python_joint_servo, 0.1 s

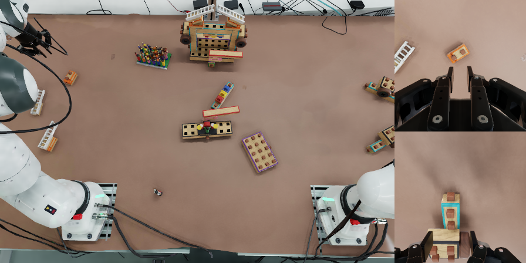R joints -11 39 -43 -105 59 109 37, 472 -883 85, 25 43 -87, -86 50 0, 56. L joints -28 19 50 -114 -21 129 -8, 583 708 210, 8 1 -100, 64 -77 5, 23. Camera -49 58 1044, 33 1 -95, 1 -100 -1
right.servo_j([-0.196, 0.687, -0.747, -1.832, 1.034, 1.894, 0.639])
right.gripper.move(0.056)
left.servo_j([-0.493, 0.334, 0.873, -1.996, -0.362, 2.255, -0.144])
left.gripper.move(0.023)

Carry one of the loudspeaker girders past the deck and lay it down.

right.servo_j([-0.196, 0.712, -0.757, -1.807, 1.046, 1.882, 0.639])
